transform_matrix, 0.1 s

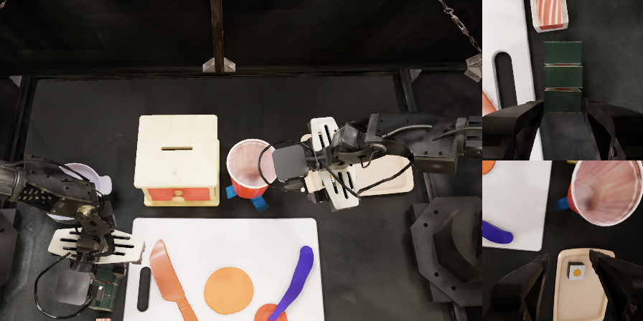R 105 -166 125, 11 31 -94, 96 21 18, 50. L -33 195 26, -31 5 -95, 12 99 1, 36. Camera -219 -29 866, 44 -2 -90, -2 -100 2
right matrix: -0.251 0.962 0.108 0.105 0.928 0.207 0.310 -0.166 0.276 0.178 -0.944 0.125; gripper: 0.050
left matrix: -0.945 0.117 -0.306 -0.033 0.107 0.993 0.049 0.195 0.309 0.013 -0.951 0.026; gripper: 0.036

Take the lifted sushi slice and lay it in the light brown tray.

right matrix: -0.401 0.895 0.196 0.072 0.873 0.308 0.379 -0.119 0.279 0.322 -0.905 0.167; gripper: 0.052
left matrix: -0.986 0.122 -0.117 -0.028 0.120 0.992 0.024 0.193 0.119 0.010 -0.993 0.033; gripper: 0.021
